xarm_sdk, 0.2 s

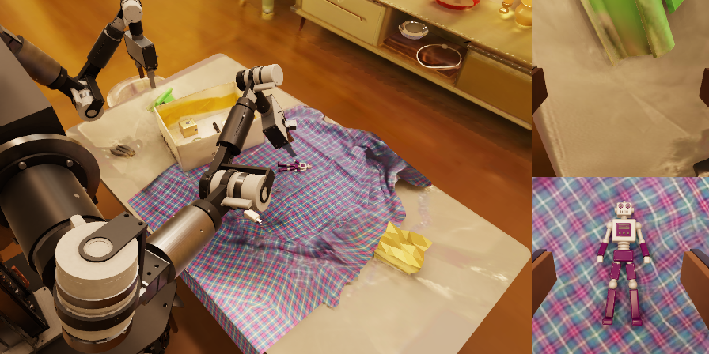R 675 -107 102, 39 -26 -88, -58 -82 -1, 59. L 480 461 132, -4 -2 -100, 0 -100 2, 74. Camera 12 -788 1014, 42 52 -75, 77 -63 0
right.set_servo_cartesian([674.7, -107.3, 102.2, -179.1, -28.3, -35.8])
right.set_gripper_position(676)
left.set_servo_cartesian([479.9, 460.5, 131.6, 179.1, 2.1, -0.2])
left.set_gripper_position(850)

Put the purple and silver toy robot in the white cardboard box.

right.set_servo_cartesian([677.1, -110.7, 63.0, -179.3, -28.2, -35.8])
right.set_gripper_position(670)
